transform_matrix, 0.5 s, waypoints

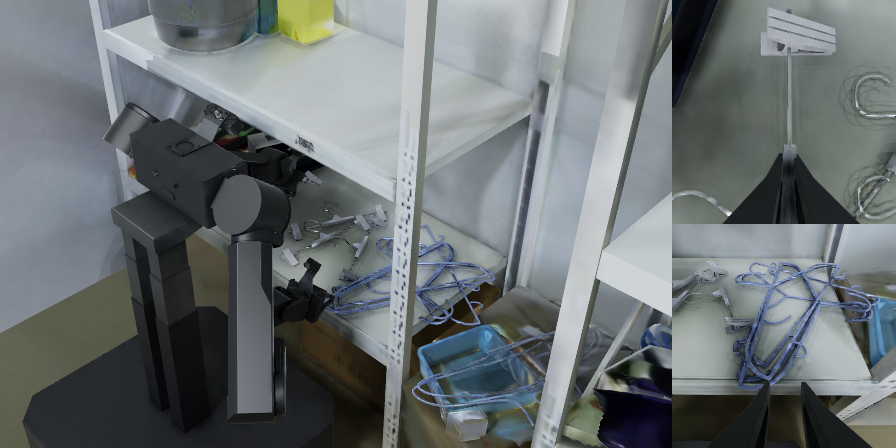R 194 -213 112, 91 2 -41, 2 -100 0, 23. L 471 215 68, 44 11 -89, 24 -97 0, 8. Camera -833 -1286 1410, 57 57 -59, 71 -70 0
right matrix: 0.413 0.018 0.911 0.194 0.008 -1.000 0.017 -0.213 0.911 0.000 -0.413 0.112; gripper: 0.023
left matrix: 0.865 0.235 0.443 0.471 0.210 -0.972 0.106 0.215 0.455 0.001 -0.890 0.068; gripper: 0.008

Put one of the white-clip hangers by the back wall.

right matrix: 0.412 0.019 0.911 0.194 0.007 -1.000 0.018 -0.213 0.911 -0.001 -0.412 0.112; gripper: 0.024
left matrix: 0.789 -0.307 0.533 0.547 -0.339 -0.940 -0.039 0.163 0.513 -0.150 -0.845 0.074; gripper: 0.000
